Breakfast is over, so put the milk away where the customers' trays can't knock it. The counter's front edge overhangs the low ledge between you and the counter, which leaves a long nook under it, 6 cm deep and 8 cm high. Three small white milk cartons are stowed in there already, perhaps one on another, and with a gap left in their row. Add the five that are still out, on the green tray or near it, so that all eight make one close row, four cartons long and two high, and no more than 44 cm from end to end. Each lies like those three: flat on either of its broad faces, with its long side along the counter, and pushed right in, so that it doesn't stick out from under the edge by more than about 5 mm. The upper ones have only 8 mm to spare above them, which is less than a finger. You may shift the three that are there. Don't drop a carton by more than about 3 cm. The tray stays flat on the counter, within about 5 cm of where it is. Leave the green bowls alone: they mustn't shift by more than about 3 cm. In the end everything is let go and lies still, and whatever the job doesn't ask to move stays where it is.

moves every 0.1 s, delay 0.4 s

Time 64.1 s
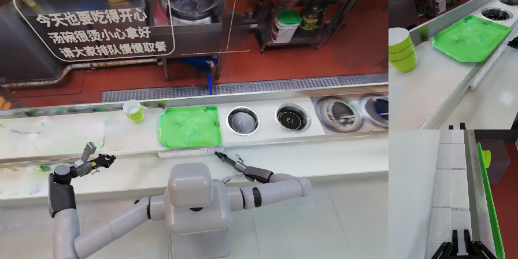C563 R528817369418500558499400499010e620752298 L385768346554564554571500430010e383713237

R501499497497501500500
R503498493494502499500
R511492492485505497500
R519486493478508496500
R528475494475510495540
R534470496473512495540
R531469498478510496540
R525472500483508497530
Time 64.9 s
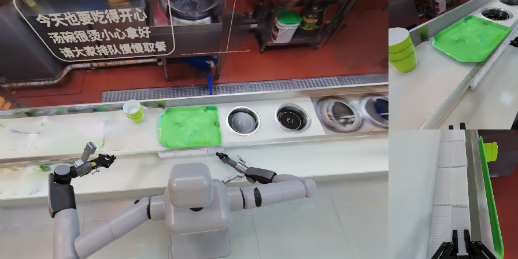C563 R532815367423513562497401516010e622743295 L385768346554564554571500430010e383713237

R519479501488506498518
R513483501493504499507e492471492
R507491501497501499500e495484498
R502499499
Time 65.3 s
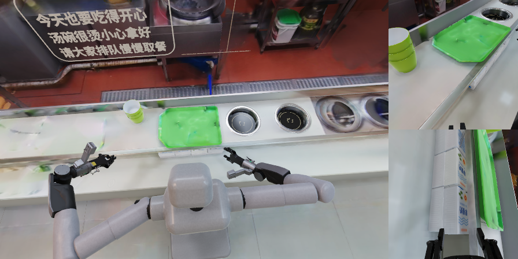C563 R544806365435541564496414551058e623718287 L385768346554564554571500430010e383713237

hold
hold
hold
hold
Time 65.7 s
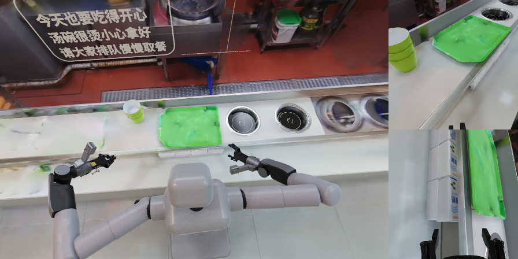C563 R549801366438548563498419559070e621707283 L385768346554564554571500430010e383713237

hold
hold
hold
hold
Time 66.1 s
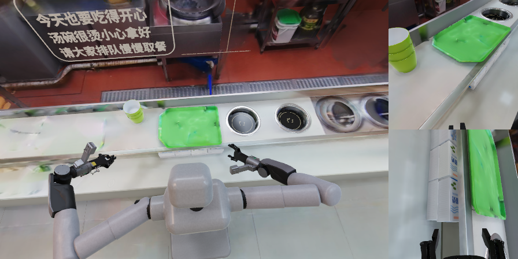C563 R549801366438548562497419559070e621707283 L385768346554564554571500430010e383713237

hold
hold
hold
hold
